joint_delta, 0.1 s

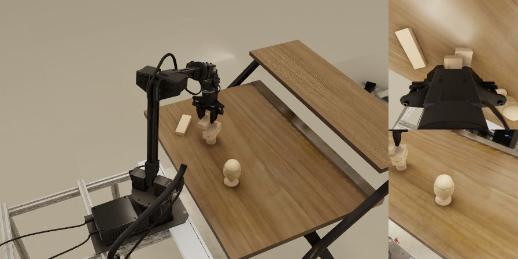R joints 39 10 15 1 65 3, 253 193 87, 0 -1 -100, 56 -83 0, 27. Camera -220 -685 869, 34 69 -64, 90 -44 0

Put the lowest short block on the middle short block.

R482489506501496501490
